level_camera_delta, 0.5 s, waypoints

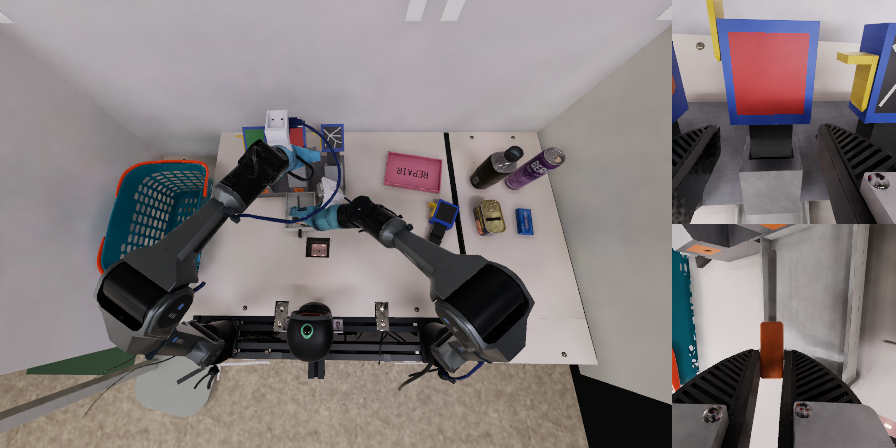R -105 638 195, -69 71 17, 72 70 1, 15. L -120 563 358, 3 81 59, 100 -5 1, 68. Camera 698, -1 96 28, 100 1 0

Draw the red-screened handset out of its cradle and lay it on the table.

R499499496507505506485 L502506487501497506499
